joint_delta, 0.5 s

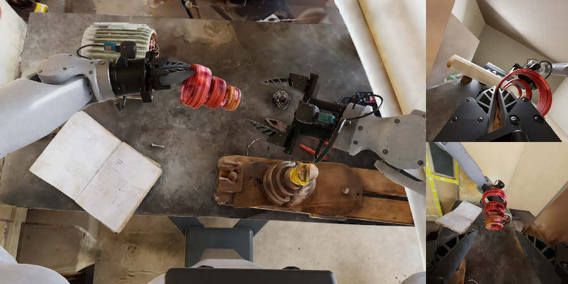R joints -47 -7 18 -130 43 -1 13, 337 -55 322, 42 83 -38, 90 -31 31, 70. L joints 30 -33 6 -81 -96 -8 -62, 405 68 301, 12 -99 4, -86 -8 50, 4. Camera 110 25 904, 25 0 -97, 2 -100 0

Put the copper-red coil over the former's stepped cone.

R499500500501499499499501 L499498496501498497496496
